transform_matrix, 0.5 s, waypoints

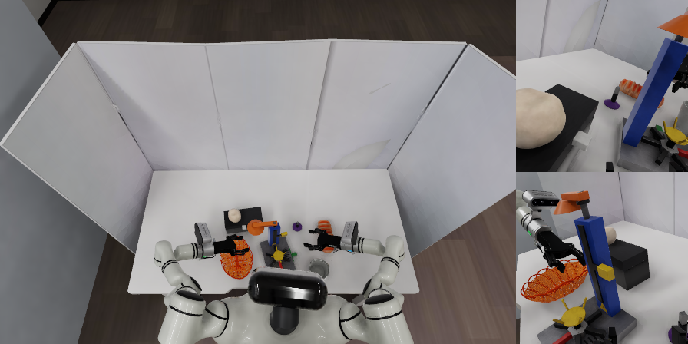R 342 -138 102, 26 86 -43, 91 -37 -19, 61. L 322 141 80, 29 -85 -44, -86 -43 28, 61. Camera -84 42 1311, 52 3 -85, 2 -100 -2
right matrix: 0.322 0.909 0.264 0.342 0.343 -0.372 0.862 -0.138 0.882 -0.187 -0.432 0.102; gripper: 0.061
left matrix: 0.427 -0.856 0.290 0.322 -0.293 -0.435 -0.852 0.141 0.855 0.279 -0.437 0.080; gripper: 0.061

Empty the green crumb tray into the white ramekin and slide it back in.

right matrix: 0.582 0.734 0.351 0.339 0.257 -0.575 0.777 -0.131 0.772 -0.362 -0.523 0.098; gripper: 0.024
left matrix: 0.606 -0.628 0.488 0.347 -0.148 -0.692 -0.706 0.158 0.781 0.356 -0.513 0.119
